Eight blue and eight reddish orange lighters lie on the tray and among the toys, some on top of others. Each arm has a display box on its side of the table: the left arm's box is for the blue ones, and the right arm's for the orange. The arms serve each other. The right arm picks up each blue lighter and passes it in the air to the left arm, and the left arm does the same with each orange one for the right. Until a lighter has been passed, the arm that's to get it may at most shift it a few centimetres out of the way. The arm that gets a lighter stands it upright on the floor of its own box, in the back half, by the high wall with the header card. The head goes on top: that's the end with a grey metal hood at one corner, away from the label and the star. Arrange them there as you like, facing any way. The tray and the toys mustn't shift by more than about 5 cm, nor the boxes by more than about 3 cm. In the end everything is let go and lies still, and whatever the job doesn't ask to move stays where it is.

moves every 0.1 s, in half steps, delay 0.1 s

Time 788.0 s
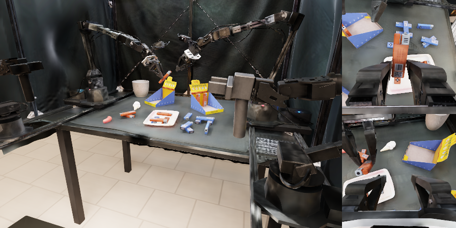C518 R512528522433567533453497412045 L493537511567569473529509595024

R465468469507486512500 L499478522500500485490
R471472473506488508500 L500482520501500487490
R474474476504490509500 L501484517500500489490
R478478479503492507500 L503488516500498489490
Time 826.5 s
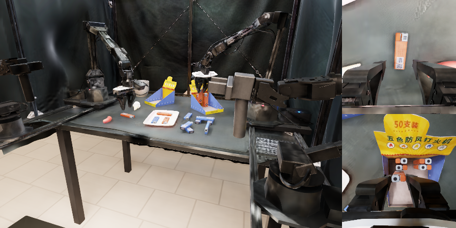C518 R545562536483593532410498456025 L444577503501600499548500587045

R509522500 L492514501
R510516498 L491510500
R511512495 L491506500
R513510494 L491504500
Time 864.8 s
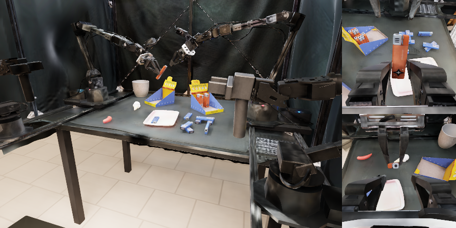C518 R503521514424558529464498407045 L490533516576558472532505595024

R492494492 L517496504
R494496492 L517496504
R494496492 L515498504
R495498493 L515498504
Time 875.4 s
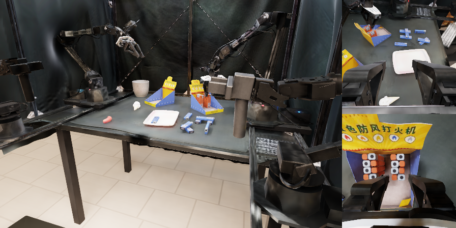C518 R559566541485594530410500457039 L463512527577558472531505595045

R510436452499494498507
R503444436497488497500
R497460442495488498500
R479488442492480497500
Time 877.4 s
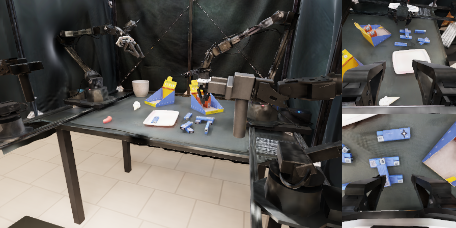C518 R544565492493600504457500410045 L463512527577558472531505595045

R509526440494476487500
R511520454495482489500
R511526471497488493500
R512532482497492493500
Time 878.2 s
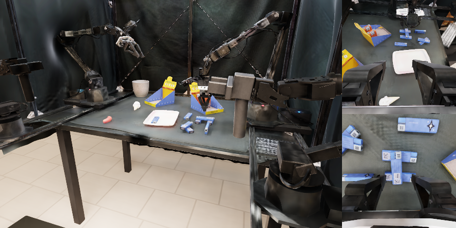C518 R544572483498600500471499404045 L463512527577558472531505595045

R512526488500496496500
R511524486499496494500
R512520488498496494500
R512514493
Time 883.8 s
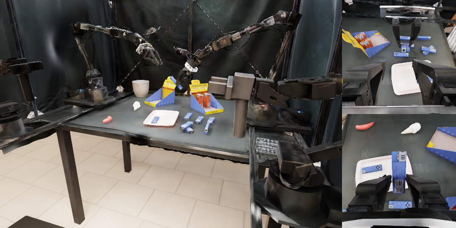C518 R509543505432571521468497405025 L490521517575560473531504595045

R477448527509504520490 L515486495
R480454524507504517490 L514486498
R483456521506502515490 L514484496
R485458522506502515490 L512484497
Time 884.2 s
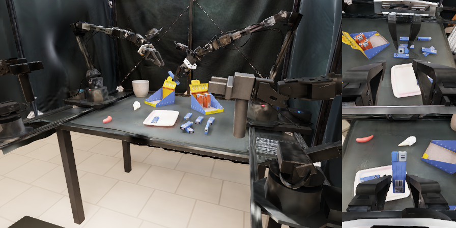C518 R507538508428565524467498406025 L492522516575560473531504595045

R487460516506502513490 L510482498
R487462516506504513490 L510482498
R487462516506502513490 L510482498
R487462516506502513490 L508482499
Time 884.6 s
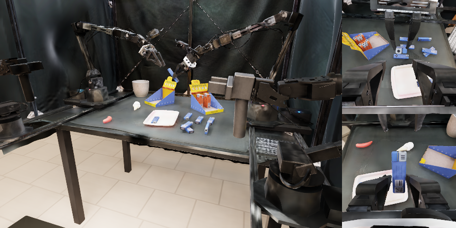C518 R506536510426562526466499406025 L493523516575560473531504595045

R489468514502502510490 L506480499
R491474510501502508490 L504480500
R492476508502502506490 L504480500
R493478509502502506490 L504484500
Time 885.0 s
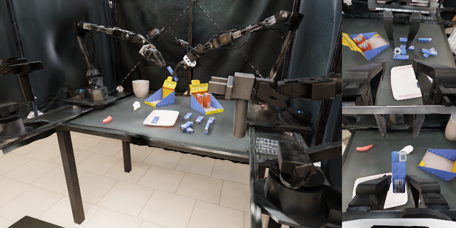C518 R505534511424560526466499406025 L493522516576559473531505595045

R492478508502502506490 L503486501
R492480508502502506490 L501492502
R493484505 L499494503
R497488503 L498496501
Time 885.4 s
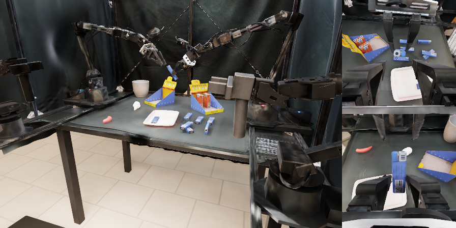C518 R505532511424559527466499406025 L494521516577558473530505595045

R499494503
R499496503
hold
hold
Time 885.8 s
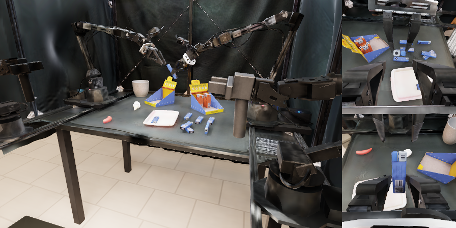C518 R504531512423558528465499406025 L494520516577558473530505595045

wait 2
R474480509498500496490
R449460518496502491490
R458470514496502491490
R481490506498500494490
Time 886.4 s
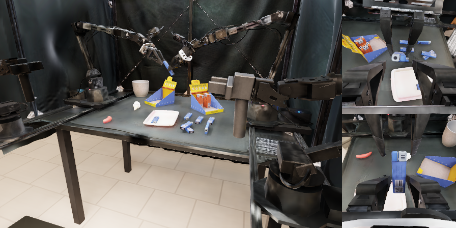C518 R499526514425559528464498407025 L494520516577558473530505595045

R495502498
R497504499
R499504498
R499506498
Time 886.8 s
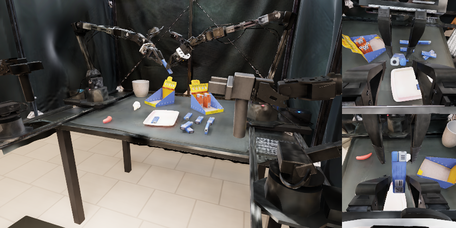C518 R498525514425560527464498407025 L494520516577558473530505595045

R500504500
hold
hold
hold
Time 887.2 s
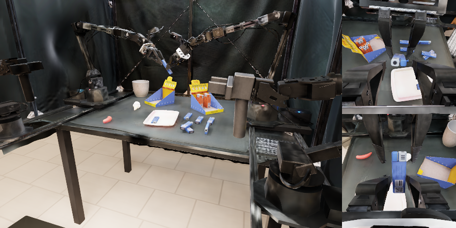C518 R498526514425561527464498407025 L494520516577558473530505595045

L500500500502500499460
L500500500502500499460
L500500500500500500468
L499502498500500500477
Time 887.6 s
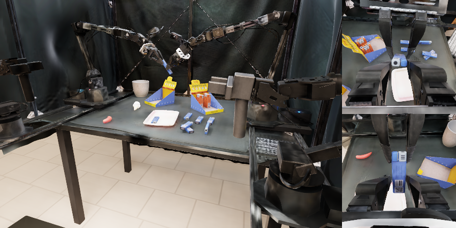C518 R498526514425561527464498407025 L494520516577558473530504595024

L499500498500500500477
L499500498500500500477
R499500498500500500522
R499500498500500500522
R500500500500500500518
hold
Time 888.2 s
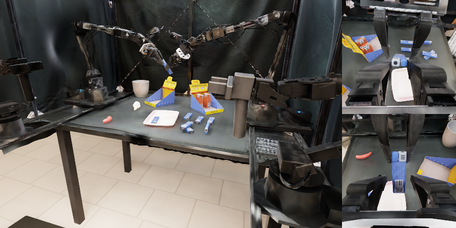C518 R498526514426561527464498407045 L494520516577558473530504595024

hold
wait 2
R518488486499500498500 L485490506
R537478475497500497500 L471478513
R532498453487500490500 L471490528499494507490
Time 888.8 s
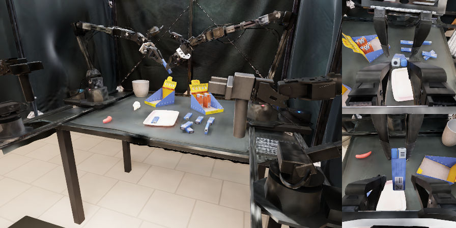C518 R500524513426562527464498407045 L492518517578557473529505595024

R520530437478502484500 L477510543499488513490
R509540441478500485500 L486522543500486515490
R504550444479500483500 L497532547499482518490
R502558445478504479500 L504540550499480518490
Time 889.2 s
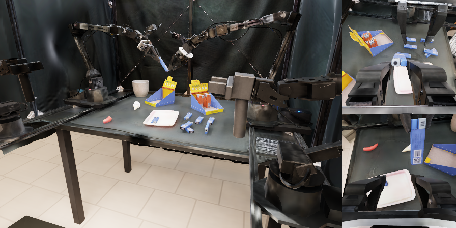C518 R502527505431569521462490408045 L489518522576561477524507597024

R500558444478502479500 L510542548501480517490
R501554441480502480500 L511546550501480517490
R502552440480504478500 L512546552501480517490
R504548444482504479500 L511542550501480517490
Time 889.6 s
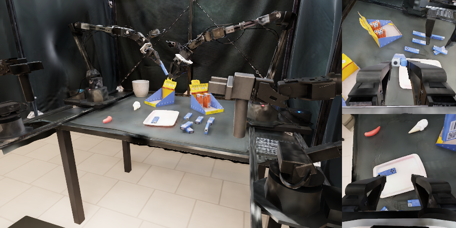C518 R503538496441580513457482411045 L490523530572568485512510599024

R508548442484506479500 L510540552499478518490
R511550439483506477500 L510538552499478518490
R510544443486504478500 L508534549500480515490
R514544442488506477500 L506534550500480515490
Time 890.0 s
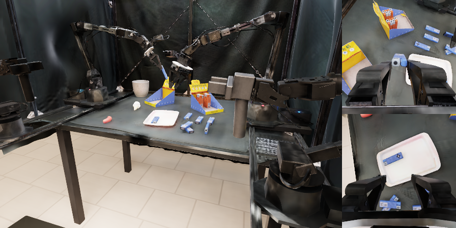C518 R505548485455589505450479416045 L490530539565575494497511599024

R519546439487508475500 L505536552500478515490
R519542444490506476500 L504532550499478513490
R524540444491508475500 L503534551499478513490
R529542442492510471500 L502534554500478515490
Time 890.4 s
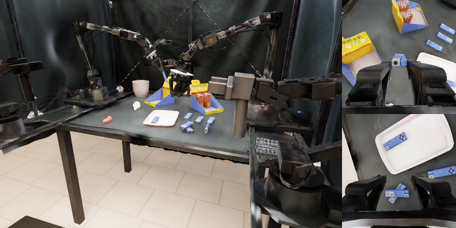C518 R508556475469595501441481421045 L490535546560580501483511598024

R527538447493508475500 L500530550499480513490
R532538447497508473500 L499530553499478513490
R537540445498510470500 L495532554498476516490
R533534451498508475500 L495530550499480513490
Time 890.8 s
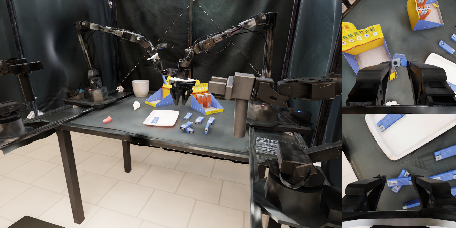C518 R514564466486599499433490427045 L489540554552585507470510595024

R531542456499514478500 L493532553500476515490
R531550460501524478500 L489536559500472515490
R525538472502518484500 L492526547499480513490
R517536484500518491500 L489528550499478513490
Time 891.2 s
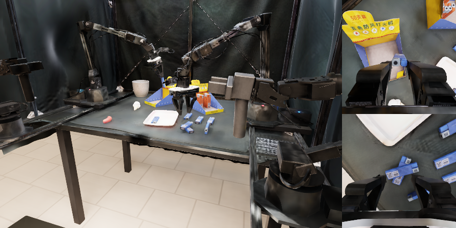C518 R518571459498600499424498435045 L488545563544589513456508590024

R511540495500524496500 L485532557500474515490
R512532497500562496500 L484544568499470518490
R513516499500598496500 L484550574499468518490
R511506500501570497500 L492536552499478513490
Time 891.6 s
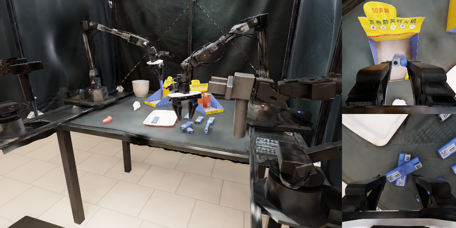C518 R518575458499600499408499460045 L485550571535592518444505583024

R511504500501558497500 L502536540501486508490
R512504502501562497500 L510542533501492506490
R511502500501562497500 L511544536500492504490
R511502500501550497500 L511536535500492504490
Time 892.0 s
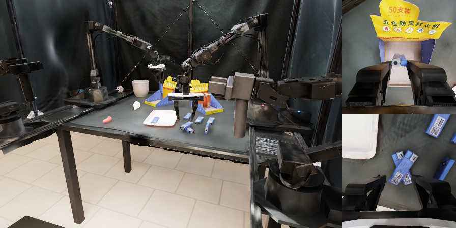C518 R518576458499600500400499510045 L486558578528594520436502577024

R512500502501528497500 L508522523501494502490
R512500502501524497500 L507520517
R513502499501528497500 L508520514
R513500499501528497500 L507522517
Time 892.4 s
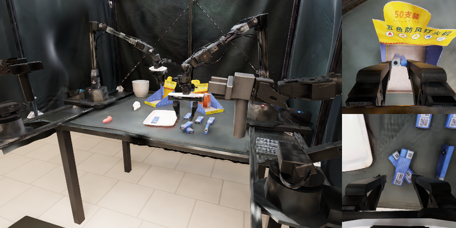C518 R518576458500600500404500528045 L487561580527594521435502576024

R512500502501524497500 L506520515
R513500501501522497500 L506518515
R511500500501524497500 L506518515
R511500500501524497500 L506516515
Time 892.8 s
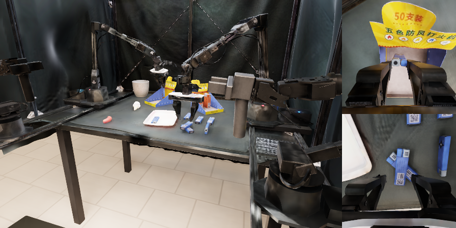C518 R518576458500600500411500546045 L488564581527594521435502576024

R511498500502516499500 L504514514
R511498500 L502506510
R513500499 L500504509
R513500501 L499504507
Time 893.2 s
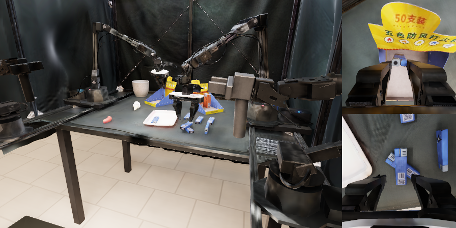C518 R518576458500600500415500553045 L489565582527594521435502576024

R513500499 L499504507
R506496499 L499504507
R504498500 L499502507
R503498501 L500500504
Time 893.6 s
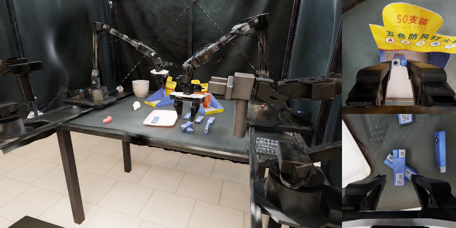C518 R519576458500600501415500552045 L489566583527594522434501575024

hold
hold
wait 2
R502510499 L503512501
R502518499 L505520502
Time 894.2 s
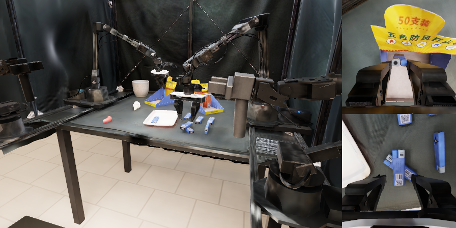C518 R520576458500600501415500552045 L489566583526594522434501575024

R500524500500498500500 L505524502
R500520500 L503518501
R503520501 L501512502
R501522502 L501512502
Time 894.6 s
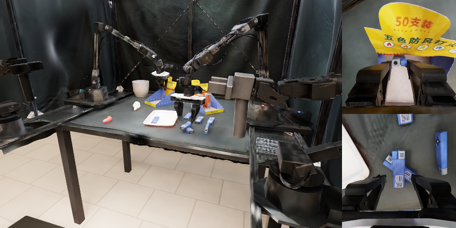C518 R520579458499600501415499552045 L490569583527594522435501576024

R500526500 L501512502
R501526502 L502510504
R503524501 L502510504
R503518501 L501506502
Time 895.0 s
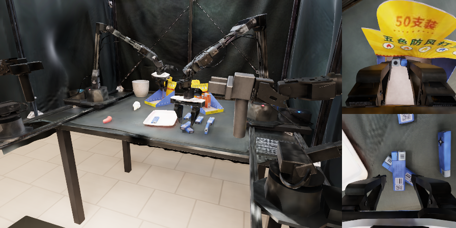C518 R519581458499600500415499552045 L490571584526594522434501576024

R501512502
R501510502
R503510501
R502508499
R501508502
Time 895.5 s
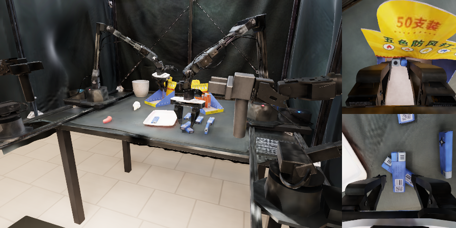C518 R519582458499600501415499552045 L491571584526594522434501576024

R501506502
hold
hold
hold
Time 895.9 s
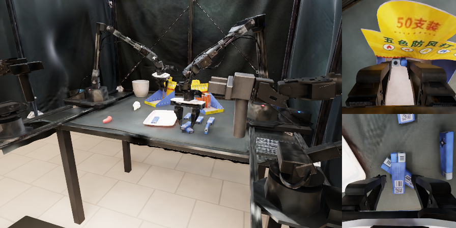C518 R520583458500600501414500552045 L491571584527594522434501575024

hold
R500500500499500498460 L500500500498500501514
R500500500499500498460 L500500500498500501514
R500498500498500501468 L498500501500500500511
R498498501500500500476
